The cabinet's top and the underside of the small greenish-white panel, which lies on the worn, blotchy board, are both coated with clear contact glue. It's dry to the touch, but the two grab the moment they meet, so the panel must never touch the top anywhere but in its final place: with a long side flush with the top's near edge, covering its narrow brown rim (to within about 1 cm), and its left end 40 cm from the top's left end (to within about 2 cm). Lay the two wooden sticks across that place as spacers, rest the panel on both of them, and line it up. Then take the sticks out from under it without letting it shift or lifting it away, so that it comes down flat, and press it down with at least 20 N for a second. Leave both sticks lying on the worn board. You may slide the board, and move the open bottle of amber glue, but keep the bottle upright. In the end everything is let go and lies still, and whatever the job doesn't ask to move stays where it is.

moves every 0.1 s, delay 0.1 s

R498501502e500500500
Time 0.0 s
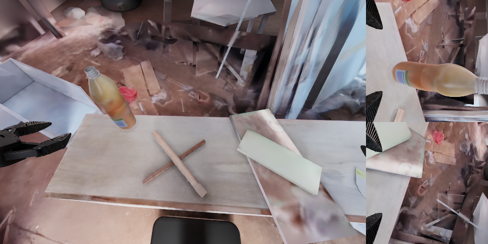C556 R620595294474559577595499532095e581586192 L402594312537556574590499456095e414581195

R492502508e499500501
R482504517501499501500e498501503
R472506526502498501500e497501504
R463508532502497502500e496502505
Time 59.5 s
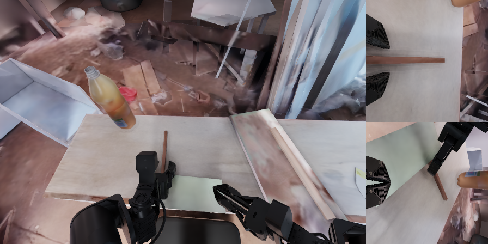C556 R520632267433550556564499577000e628548206 L474639294501571571600500499041e421581184

R499502497
R499501499
hold
hold
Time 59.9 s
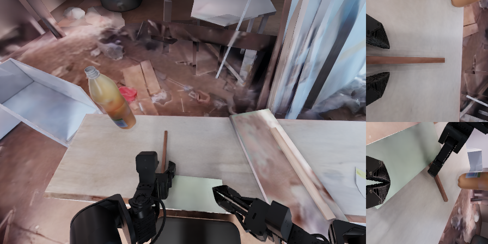C556 R519632267433550555563500577000e627548206 L474639294501571571600500499041e421581184

hold
R501504499 L500500501500500500486
R501507499 L500500501500500500486
R500508498 L500499501500500500489
R499507498 L500499501
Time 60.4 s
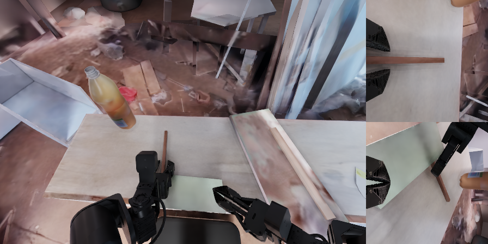C556 R519634267433549555563500577000e627549206 L474639294501571571600500499029e421581185

R500507498
R503508497
R505510496
R505510495
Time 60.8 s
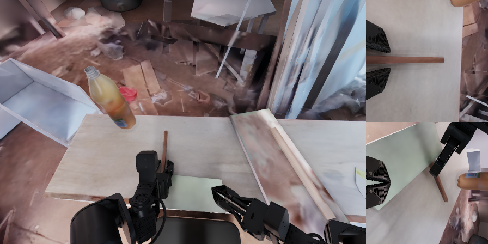C556 R519634267432548556563500577000e626550206 L474639294501571571600500499028e421582185

R506512495 L500500501500500500489
R508513494 L500500501500500500489
R508514494498499497500 L500500500500500500491
R508513494498499497500 L500501500500500500480
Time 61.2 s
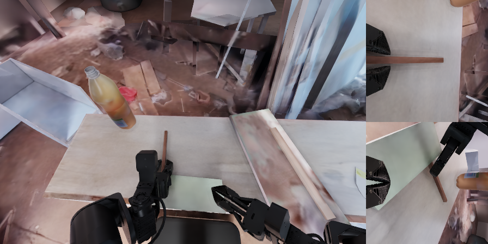C556 R519634267431547556563500578000e626550206 L474638295501571571600500499015e421582185

R508513494498500497500 L500501500500500500482
R508513494498500497500 L501501499500500500488
R507513494498500497500 L500501499500500500489
R508513494498500497500 L500501499500500500489
R508513494498500497500
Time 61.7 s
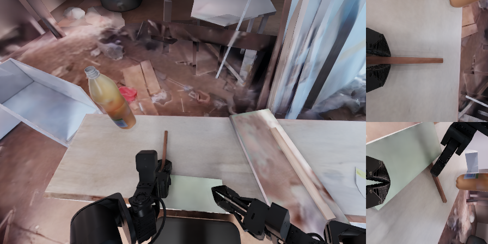C556 R519634267431546556563500578000e626550206 L474638295501570571600500499012e421582185

R508513494498500497500
R508513494497500497500
R508513494497500497500
R507513494498500497500
R507513494498500497500
R508513494498500497500
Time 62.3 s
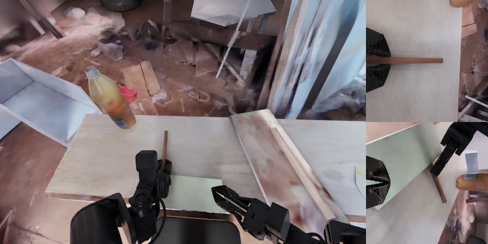C556 R519634267431546555562500578000e626550206 L474638295501570571600500499012e421582185

R508513494497501497500
R508513494497501497500
R507513494497500497500
R507513494498500496500
R508513494498500496500
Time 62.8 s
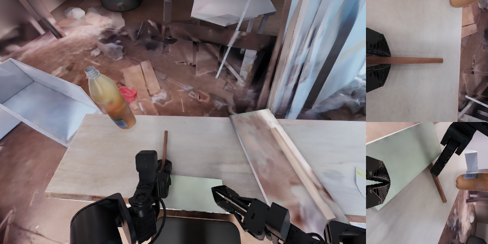C556 R519634267431546556563500578000e626550206 L474638295501570571600500499012e421582185

R508513494498500497500
R508513494498500497500
R508513494497500497500
R507513494497500497500
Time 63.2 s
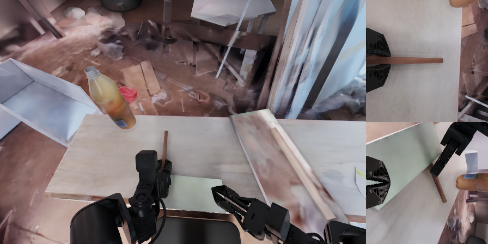C556 R519634267431546556563500578000e626550206 L474638295501570571600500499012e421582185

R507513494498500497500
R508513494498500497500
R508513494498500497500
R508513494497500497500 L500499500
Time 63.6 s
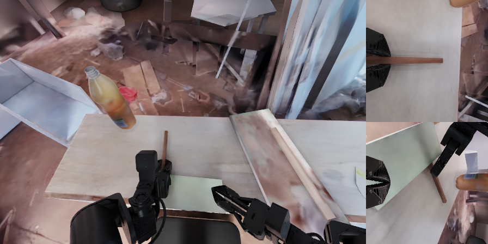C556 R519634267431546555563500578000e626550206 L474638295501570571600500499012e421581185

R507513494497501497500 L500498500
R507513494498501497500 L492498502500501500490
R508513494498500496500 L483498504500502500490
R508513494498500496500 L475498506500502501490
R508513495497500497500 L470498508501501502490
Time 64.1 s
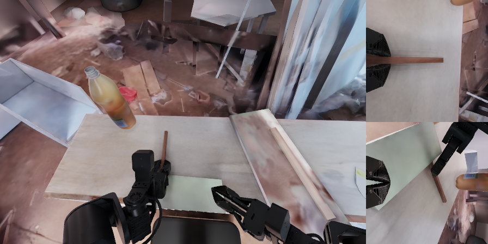C556 R519634267431546556563500578000e626551206 L472638295505571570600497495012e417580185

R508512495498500497500 L468498509501501503490
R508512496498500497500 L468498508501501502490
R508512496498500497500 L468498509501501502490
R508512496498500497500 L469498509501501502490
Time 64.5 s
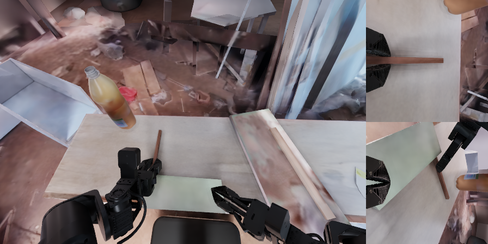C556 R518634267431546555562500578000e626550206 L463638297508571570600498491012e410576185

R508512496498501497500 L475487508
R508512496498501497500 L481476506501500502490
R507510497499501497500 L494467506
R507510497499501497500 L497465508503499500490e504503499
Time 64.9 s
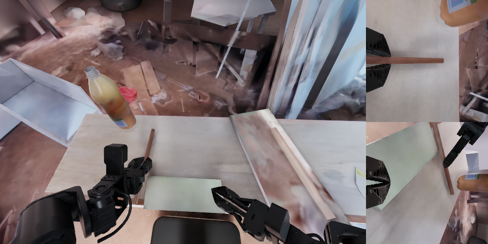C556 R519635266431547555563500578000e626550206 L456633297507573568599500490012e406573185

R507510497498500497500 L499477507503499500490e507504498
R507510497498500497500 L499486507503499500490
R507510497498500497500 L499493505
R507510497499501497500 L500493505
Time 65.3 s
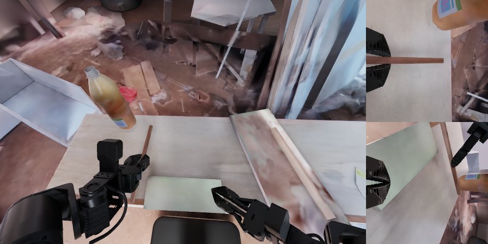C556 R519635266431547555562500578000e626550206 L456629297507572569599500490012e407574185

R507510497499501497500 L500493505
R507510497498501497500 L500493505
R507510497498500498500 L500495505
R507510497 L499497503
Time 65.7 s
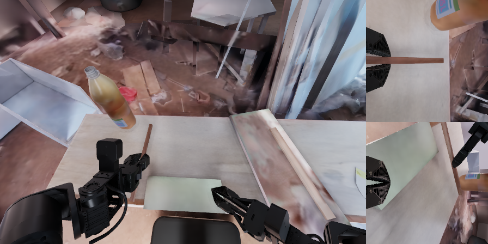C556 R519635266431547555563500578000e626550206 L456628298507571570600500490012e407574185

R507510497499500497500 L499498502
R507510497498501497500
R507510497498501497500
R507510497498500497500
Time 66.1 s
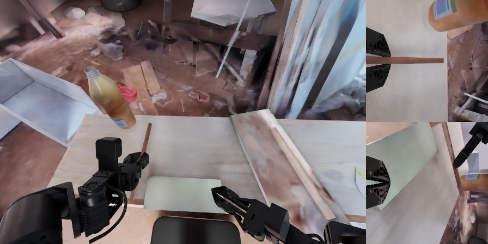C556 R519635266431547555563500578000e626550206 L456627299506571570600500491012e407574185

R507510497
R506508498
R504505498
R502502499
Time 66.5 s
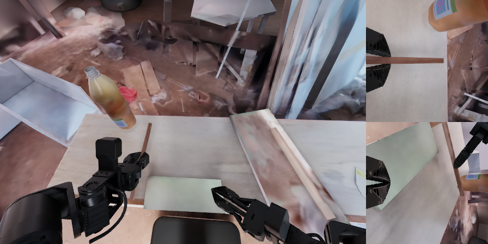C556 R519635266431548555562500578000e627550206 L456627299506571570600500491012e407574185

R500500500
R501492500
R501484500
R497485502498500495500
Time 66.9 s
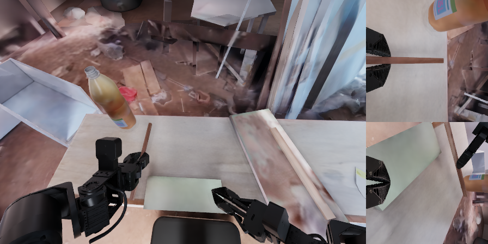C556 R520634265434554552562500578000e627549207 L456627299506571570600500491012e407574185

R491489504496500491500
R485487507495499488500
R482487508495498487500
R480486509495497487500
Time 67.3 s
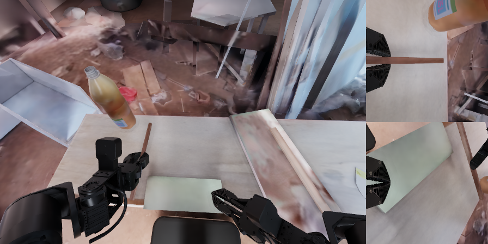C556 R518635263445570545561497579000e625550212 L456627299506571570600500491012e407574185

R480486510495497487500
R479486511495497487500
R478486512495498487500
R477487513495498487500
